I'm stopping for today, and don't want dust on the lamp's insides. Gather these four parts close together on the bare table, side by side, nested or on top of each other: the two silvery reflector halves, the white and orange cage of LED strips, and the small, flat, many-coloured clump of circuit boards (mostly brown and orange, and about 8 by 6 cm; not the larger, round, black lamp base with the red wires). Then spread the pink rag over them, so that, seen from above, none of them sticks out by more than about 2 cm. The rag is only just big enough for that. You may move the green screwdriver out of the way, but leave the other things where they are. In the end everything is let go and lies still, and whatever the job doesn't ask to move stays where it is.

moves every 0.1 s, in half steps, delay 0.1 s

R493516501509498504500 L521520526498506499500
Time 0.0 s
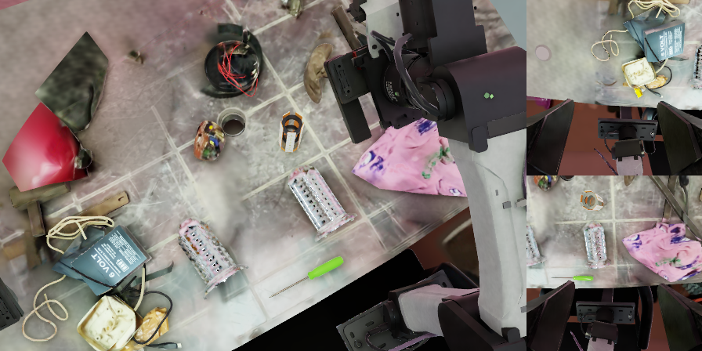C575 R536668319476587543589502545087 L414670255478589539588500548087

R488534503516498508500 L542540551496514500500
R481542502524498514500 L568564584494522499500
R476528508536496517500 L577570602496524500500
R465526517546496524495 L577576613497522501500
R456532521549494528495 L575580621497520501500
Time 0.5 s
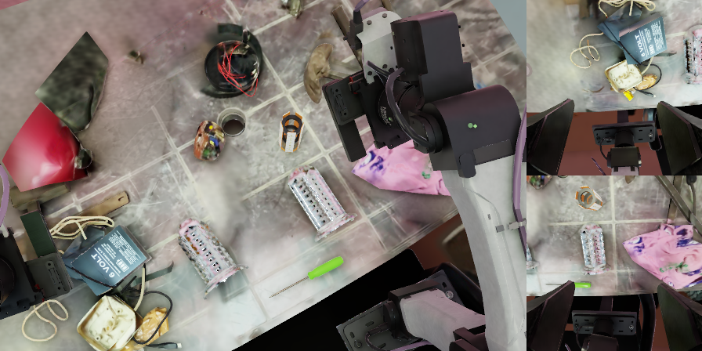C575 R535683317473582550589501546084 L431685271488592536596501528087

R452536526551494532495 L577582622497520501500
R448530530553492532500 L577580622499520502500
R446526534555492533500 L578580620499520502494
R446520534557492534500 L579582621497520501494
R446518534557492534495 L581582622497522501500
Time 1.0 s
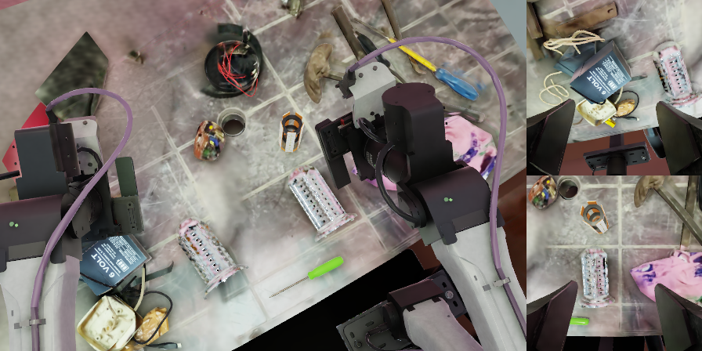C575 R530698317463567564587502548081 L446702291495595532599502511082

R447514532559492535495 L583572627500524500500
R447510532559492535495 L585564628503524499500
R449504531559494535500 L588564625501526498500
R453492533557494534500 L588568621502528496500
R458480531554496531500 L590574612502530496500
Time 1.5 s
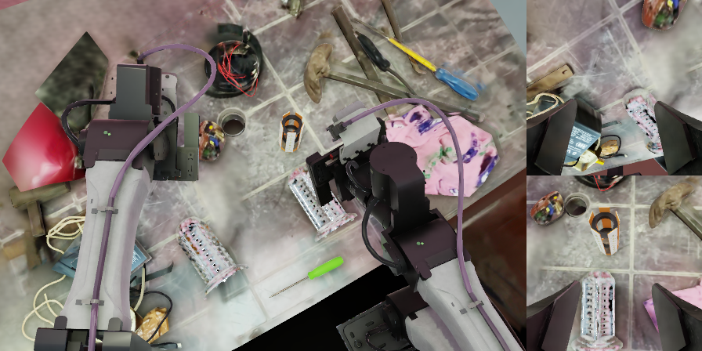C575 R523716318452544576585502553075 L465721319500595530600502492082

R463470531552498530500 L580566592504528495500
R465470527549498528500 L572554575507526495500
R476462526538500523500 L549528541504520495500
R486452524529502518500 L529506523504512495500
R490440524525504517500 L518496509503508495500
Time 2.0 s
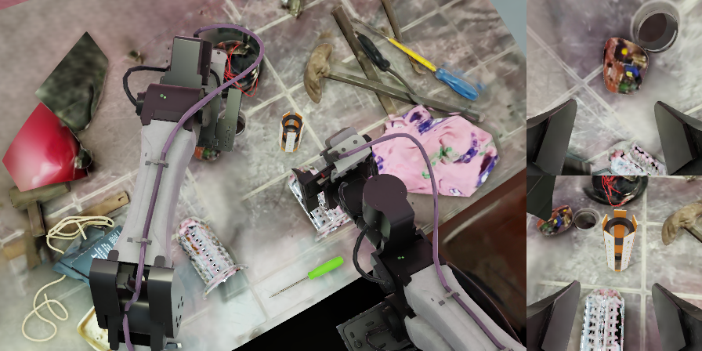C575 R519720319446529579583500556075 L474731330503595532598503482082

R494448517521504512500 L514494507503506495500
R497462512515504510500 L513494504501506494500
R498472508512504508500 L513494504501506494500
R497478505508502506500 L512496503500504496500
R499486502505502504500 L509502500
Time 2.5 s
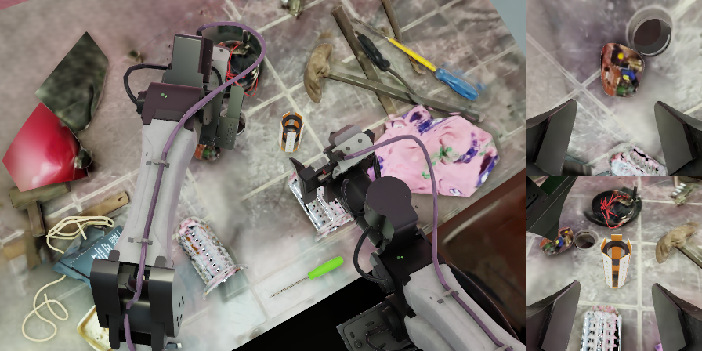C575 R519714321446520582584500555075 L475729331506594534598501480082

R500492500 L505508494
L503512490
L503508490
L502506492
R500504500 L501504494
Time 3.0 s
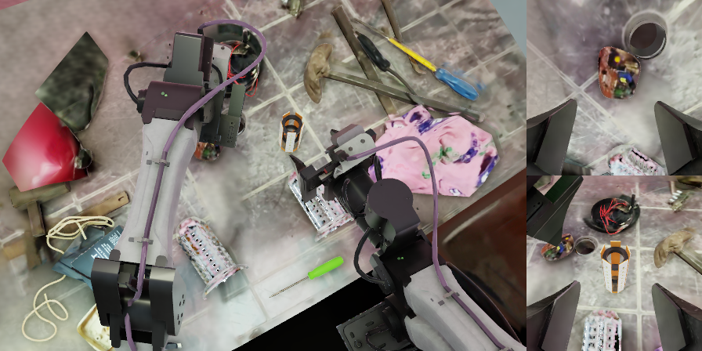C575 R519713322447518583584500554075 L475730331507594533598500479082

R498504499
hold
hold
hold
L499496502
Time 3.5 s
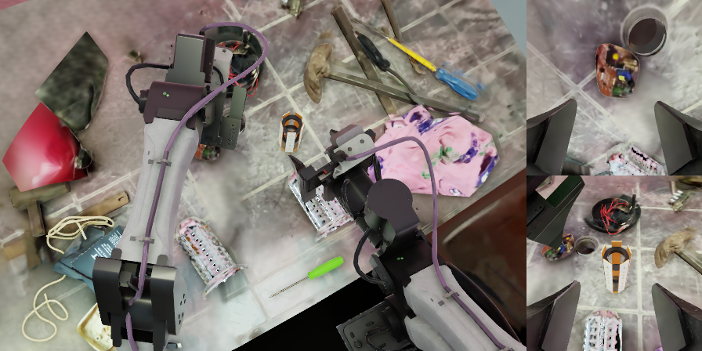C575 R518713321446518582584500554075 L476730331507595532598500479082

hold
R494526513 L501518503500500500500
R486548524 L501536503496500500500
R478566536500498500494 L501554503493500501500
R473558542505498503494 L503568504492500503500
R467520551516498508495 L502566505493500501500
R462486560525500512500 L503556508497500501500
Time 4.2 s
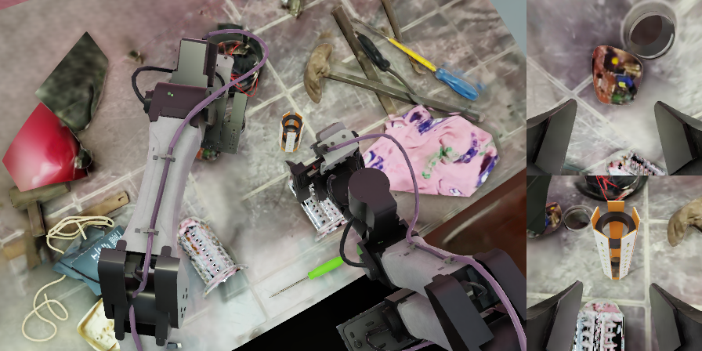C575 R516734325448531579584502555069 L476740329506597525598500479082

R466462557527500513500 L502542510
R469454554525500512500 L503532512
R478458541520500510494 L501528507502500501495
R483474530513500506494 L501530503500500500495
R488484521509500504487 L500528500497500501490
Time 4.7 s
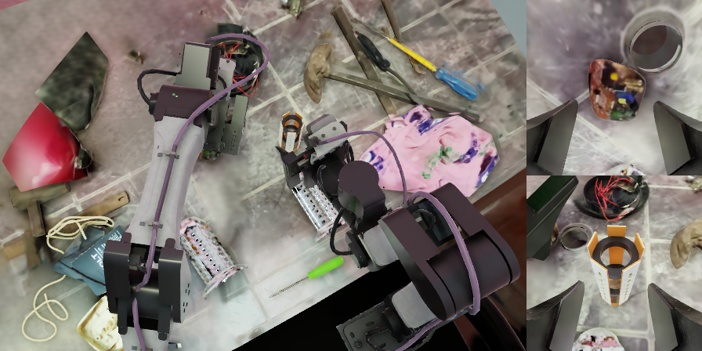C575 R512731331447522582584500555062 L476743331506596526598500479076

R490488515505500503491 L501524498497500501493
R491488514505500503494 L501522498
R491488514 L500514500
R491488514 L502510501
R495492511 L502512501
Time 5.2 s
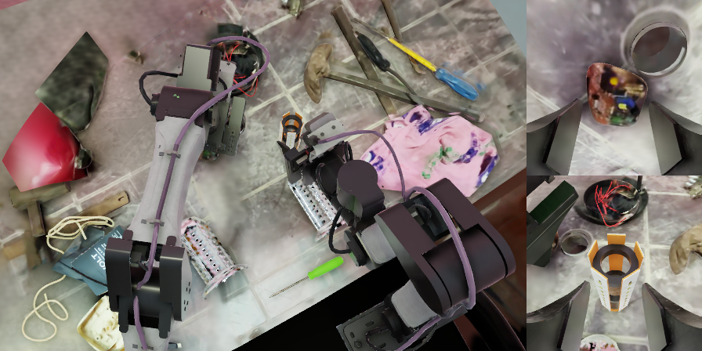C575 R511730332446520582584500555055 L476745331506597525598500479070

R497496505502500501472 L501510503500500500472
R499500502500500500472 L501510503500500500472
R499502502498500499482 L499510502500500500483
R500502500498500499487 L497510501500500500487
R500502500498500499487 L497510501500500500487
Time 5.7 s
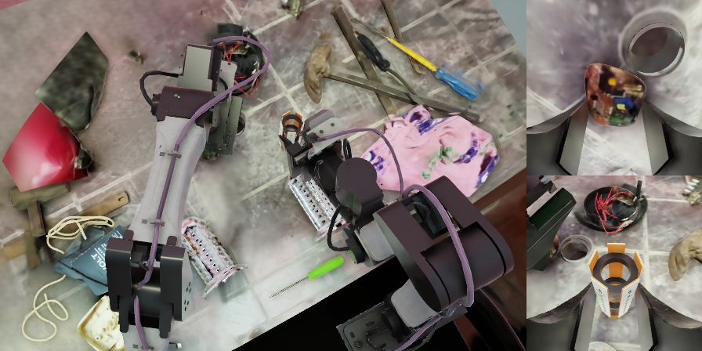C575 R511729333446518582584500555040 L476745331506597525598499479056

R501504498498500499487 L497510501500500500487
R501480498 L497486501504500502490
R501456498 L497460501506500501490
R501434498 L497442501509500500490
R501432498 L497422501512500499490
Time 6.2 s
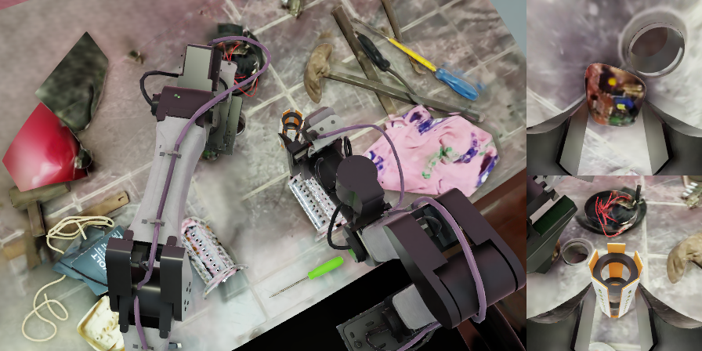C575 R510719334446514583584500555040 L476745331506597525598499479056

R503474495491500496490 L497422501512500499490
R504510491486500493490 L497424501512500499490
R504526491486500493490 L497424501512500499490
R503516493491500496490 L498424504512500499490
R502502496 L498424504512500499490
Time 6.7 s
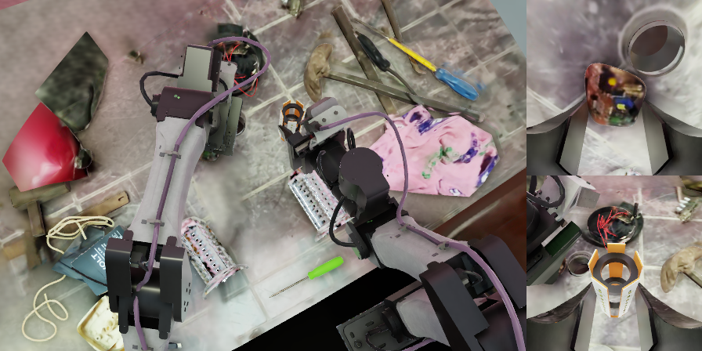C575 R511719333446520582584500555040 L476745330506597525598499479056

R501496498 L498424504512500499490
R501492498 L498428504512500499490
R500488500 L499438502509500500490
R499490502 L498462499
R499496502 L497488496
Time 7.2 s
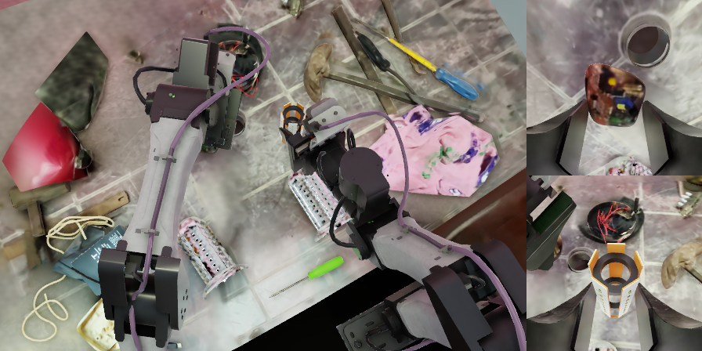C575 R511718333446520582584500555040 L476735331507595531598500479056

L497504496
L497504501
L498504504
L499504506
L498506504
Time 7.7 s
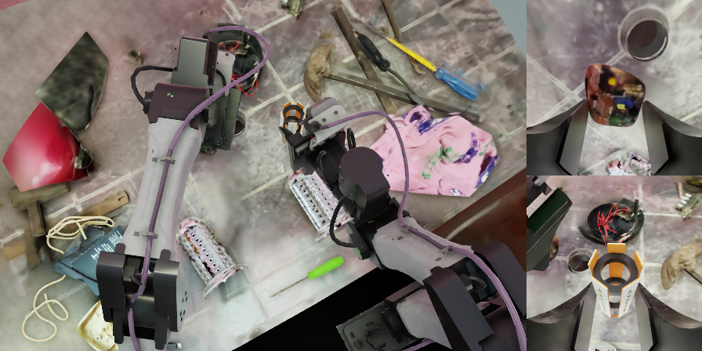C575 R511718333446520582584500555040 L476734331507595531598500479056

L499508502
L498512499
L499512497
L499512497
R505502503488506492490 L509512467496502500490
R509502504477512484490 L520512436493506501490
R513504504464516478490 L534504399493512501490
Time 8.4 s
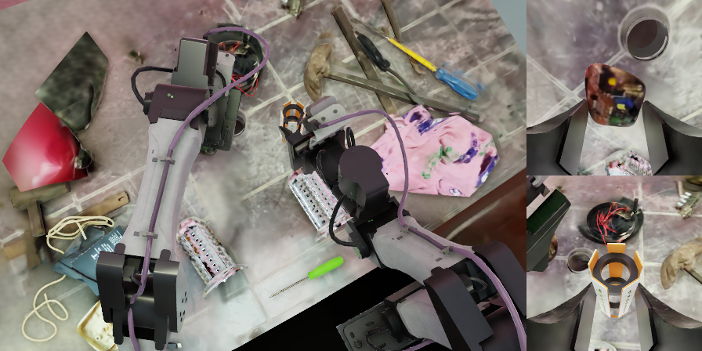C575 R511717334448523582585500553040 L476739325506597524598499478056

R521516497455520474490 L550472397504516500490
R530544488443522470490 L548464428515516496490
R535558479438522468490 L540480455518512495490
R536558475436522467490 L522516491517506497490
R536556475435522469490 L510546503512502497490
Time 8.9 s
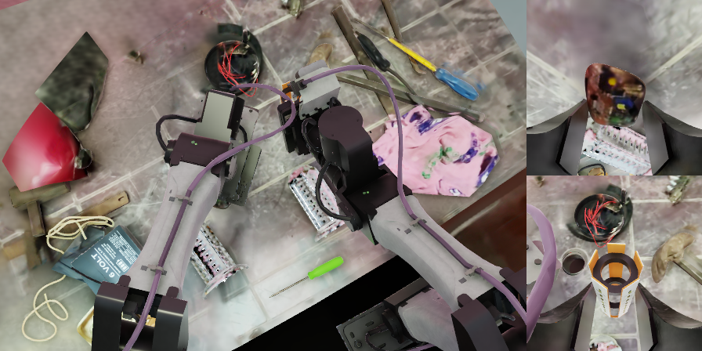C575 R511712338461545580590502543040 L483740306507598520595499469056

R537562474433524468490 L507538512511500496490
R538564467433524470490 L508526515511500496490
R539560466433524472490 L506514514508500497490
R540554464433522472490 L505512509
R540548464433522474490 L503512504
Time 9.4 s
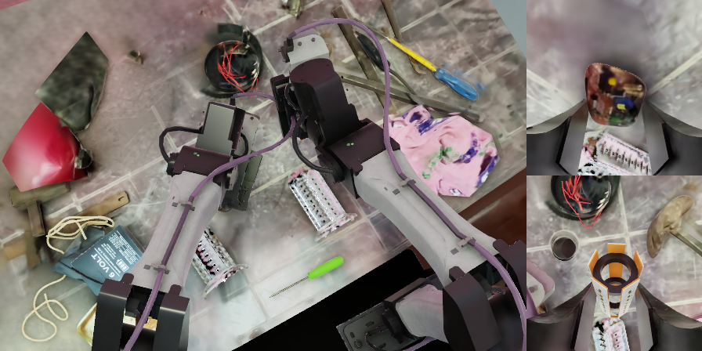C575 R512715340477574564595503531040 L483743307508597524595500469056

R541544462432522476490 L502512501
R547542458431524478490 L503512499502500501515
R547542454430524479490 L503512499502500501515
R542540449429522481490 L503508499500500500512
R536538444426522484490 L503504499
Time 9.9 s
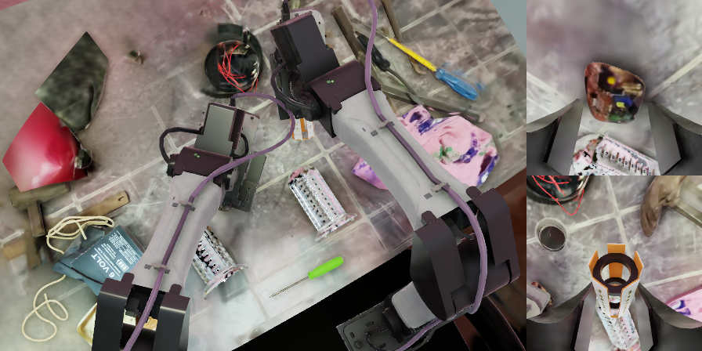C575 R515717342492590542599501516040 L483744307508597525595500469070

R533534441425522486490 L503464499
R532530438423522489490 L503426499
R530526433422520491490 L499388488498494499500
R530524430421520493490 L496360476498488499500
R527520426419522494490 L491380449490468497500
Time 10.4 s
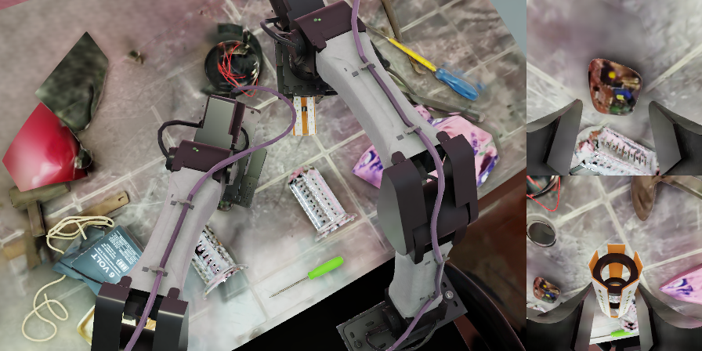C575 R517719343497598518600502505040 L484736308508597524595499470070

R523516425418522496490 L487408431484448497500
R489516412430522497490 L480446417477432498508
R457516401444520497490 L476470408474424499508
R413516391454522498490 L472480402473420500508
R376516393463524498490 L471480399473418500500
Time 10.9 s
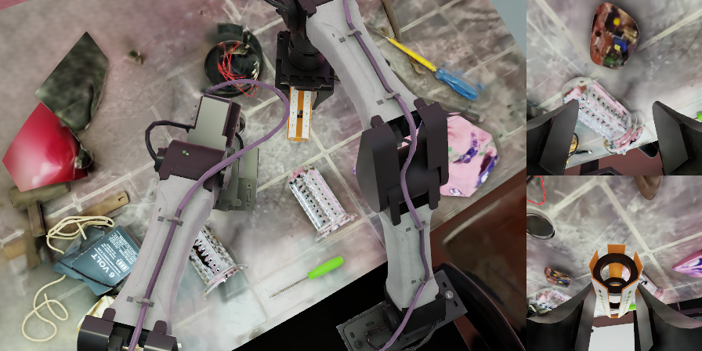C575 R512722339497600496600503493040 L482728296504599515600496503078

R361522397468528498490 L470476406476416499506
R365528403469532496490 L469476407476416499500
R370530410473536500490 L471478417479424498505
R373532418479536503490 L478478427480434499500
R389538426481534506490 L485478448487454500500
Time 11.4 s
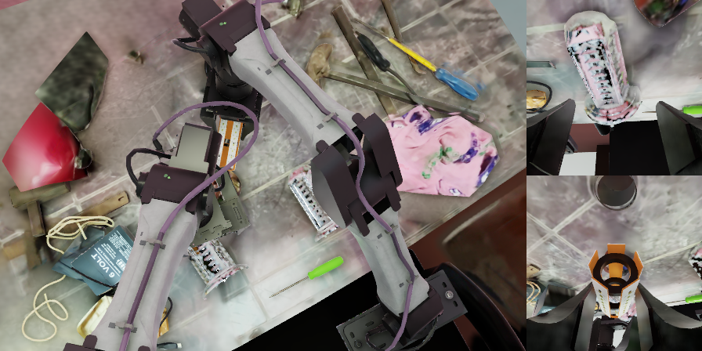C575 R481724326491599493598507481040 L478728282500600503589499546086

R400546440485532508490 L492478465491470500500
R437566456482524500490 L496478476494482499500
R472590466476518490490 L496480476496488500500
R500608469473512482490 L494480475496492500500
R515612469472508480490 L493480477496492500500
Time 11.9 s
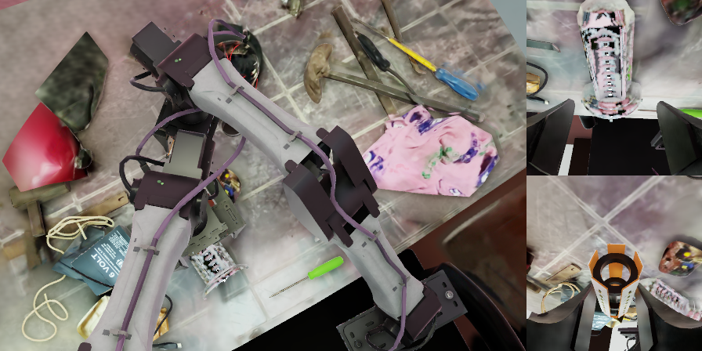C575 R464734322486599495594512469040 L478727280500600501584500555086

R518586467474504481490 L494480481496494500500
R521564466474502481490 L495488487
R522546464475500483490 L497496492
R521530466477500487490
R525520461478500485490
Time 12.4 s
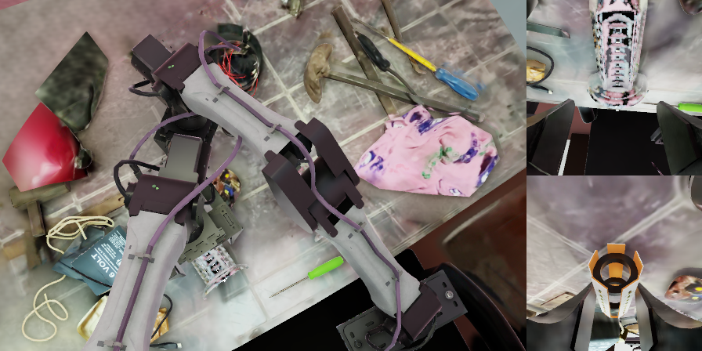C575 R464741323488599492594509467040 L477725278499600498582501557086

R526520459478500485490
R526520459478500485490
R529522458478500485490
R528520460478500485490
R526518466482500487490
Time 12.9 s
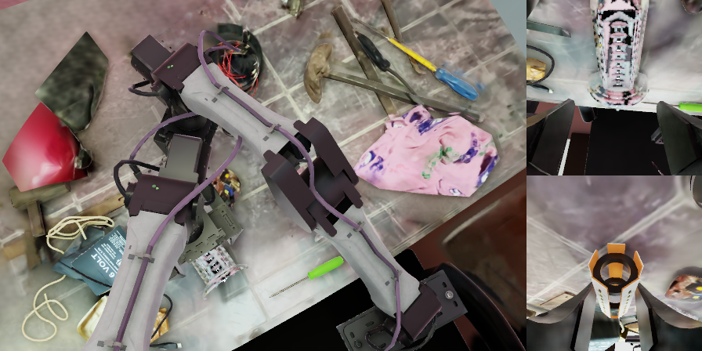C575 R464742322489599489594507467040 L477725277499600498582501557086

R522514473486498489490
R519510483491498491490
R516510485493498492490
R514508489495498493490
R511508492496498494490
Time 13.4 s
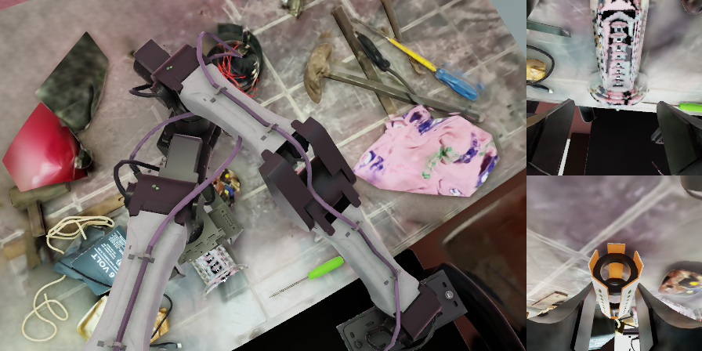C575 R466742319493598484594502466040 L477725277499600498582501557086

R509508495
R508508497
R506508496
R506508496
R506508496
R506506496
R506506496
R504506495
R505506498
R505506498
R504506497
R505506498
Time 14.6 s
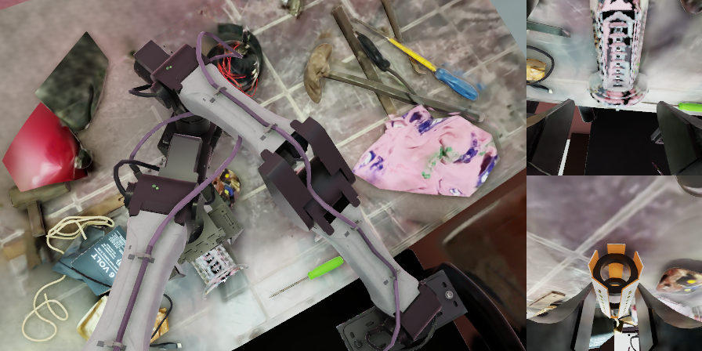C575 R466742318493598483594501467040 L477725278499600499582501557086

R504506497
R504510497
R504514497
R505512498500500500521
R505512498500500500521
R503508499500500500516
R487484514507500508500
R489446519515500514500
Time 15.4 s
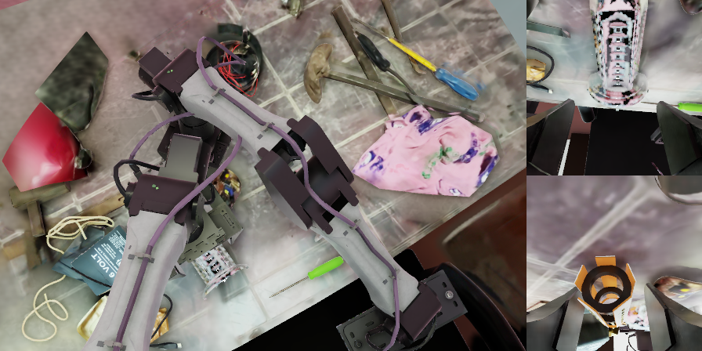C575 R468746316497598479594496466060 L477725278499600499582501557086

R490408524521500521500
R524386518519486516500
R554364517517472511500
R598374505523450513510
R638400496525438512510
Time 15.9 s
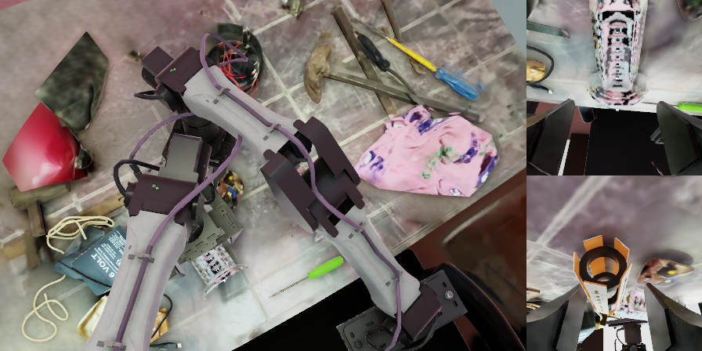C575 R476739313501597477597494478063 L477725278499600499582501557086

R663424490531428515512
R650442506539422525506
R638458518545418531509
R631464523546416533506
R609468533547424532508
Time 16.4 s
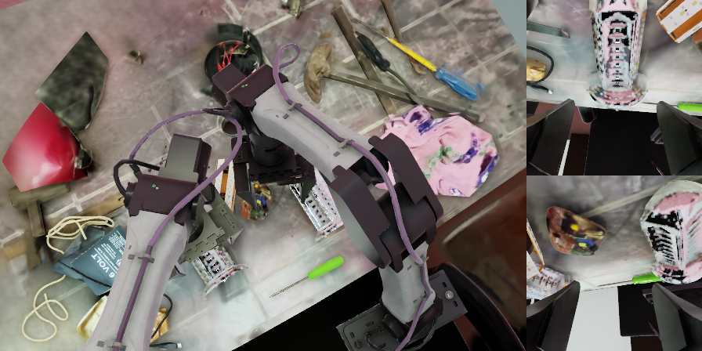C575 R513733299509597477598496521079 L477725278499600499582501557086

R588472538546432529505
R543476550543454525500
R511478554539472521500
R488478561535484519500
R485478555533492518500
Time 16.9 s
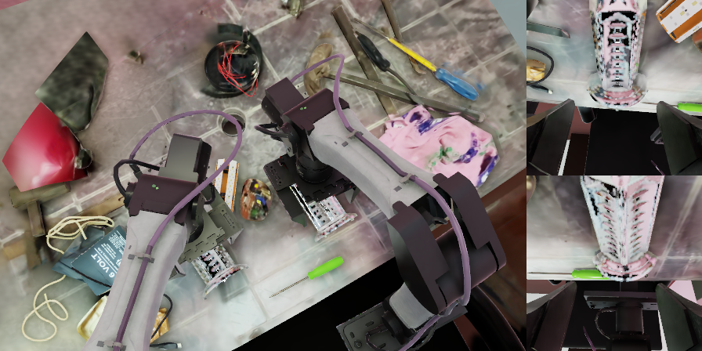C575 R526732297507599485588501547084 L477725278499600499582501557086

R485476550532498517500
R485476550532500517500
R485476544528502516500
R488480534523502511500
R490488522514500507500
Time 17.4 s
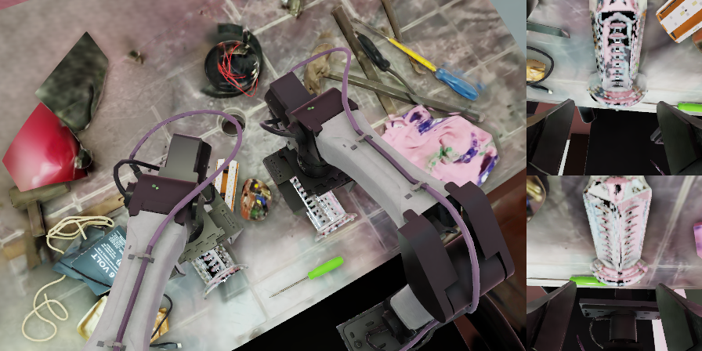C575 R525730302501600495587501548084 L477725278499600499582501557086

R492494512507500503500
R495498506
R496498503
hold
hold
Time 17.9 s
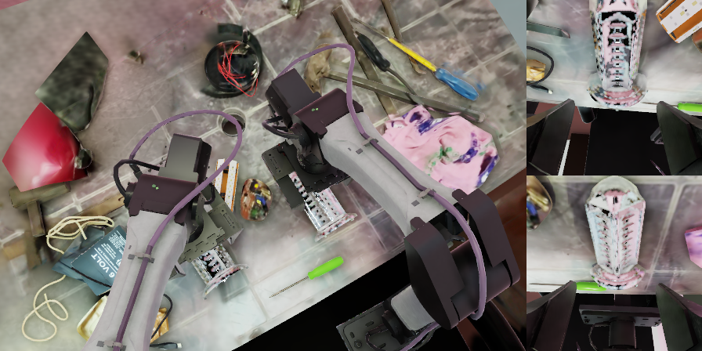C575 R524729304500600498587501549084 L477725278499600499582501557086

hold
R499518502500498500500 L496522509
R501538503500496500500 L491542518501498498500
R502554501500494500500 L492570516
R505566498498494499500 L495594506
R504570500 L499604493493502501500
R502572501 L502598492494502499500
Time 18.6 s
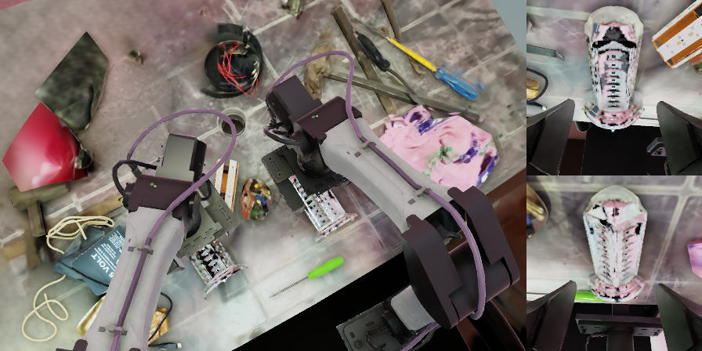C575 R524736304499600501586501551084 L475734281500600500581500559086

R502562501 L502574496
R502552501 L503556495
R503540499 L502542492
R504534495 L500536487
R506528492493500497492 L500532482493502501492
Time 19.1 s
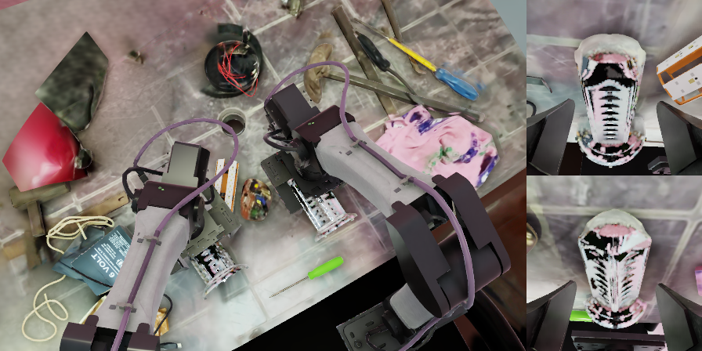C575 R523742305498600502586501551084 L476742283500600503581498559086

R509524491493500497492 L499528479491502500492
R510522489491500496495 L500526478491502500495
R510522489491500496500 L498526477490502502500
R509522486491500496500 L498526477490502502500
R508518488493500497500 L499522479491502500500
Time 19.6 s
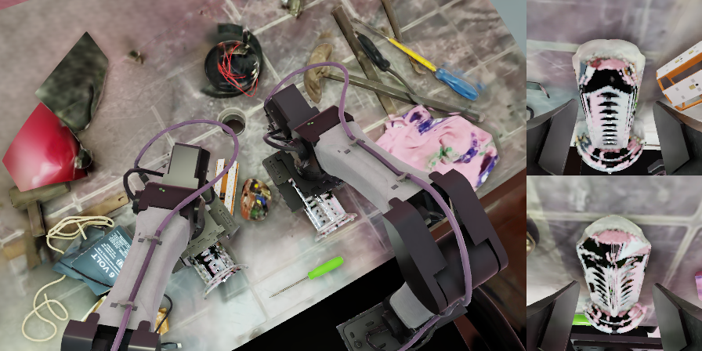C575 R524744305499600501586501551076 L476744282500600502581499559079

R504510491496500498468 L500512487496502500462
R501504498498500499468 L502504496498502499462
R500502500500500500480 L502500501500502500477
R500500500500500500486 L502498501500500500487
R500498500500500500486 L503498499500500500487
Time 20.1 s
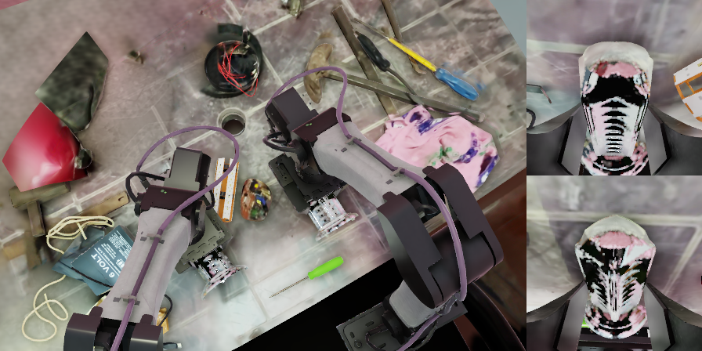C575 R525745304500600499586501551059 L475745280500600499581501558054

R500500500500500500486 L502498501500500500487
R500466500 L500466500
R500434500 L500434500
R500408500 L500408500
R497388501 L501388503
R503410495 L500406496
R509440486 L498430490
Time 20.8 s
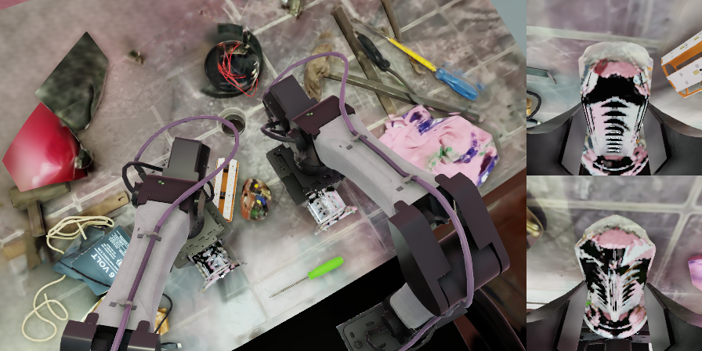C575 R523734307499600501586501551059 L476736282500600499581501558054

R511466481 L498454486
R509474486 L499464488
R503474493 L500464496
R501476498 L499464497
R497480501 L500466500
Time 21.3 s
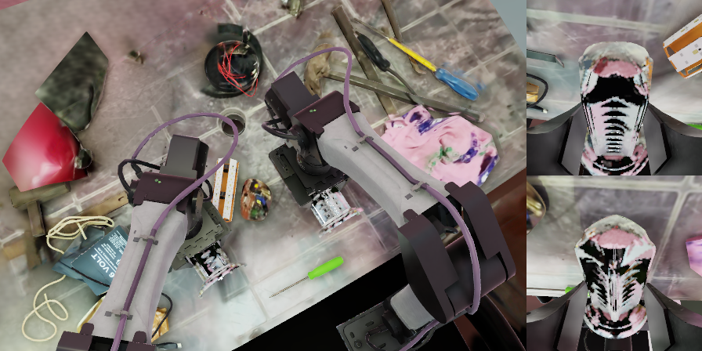C575 R525731304500600498586501551059 L475733280499600497581502558054

R497490501 L501474503
L501488503
hold
hold
L499504502
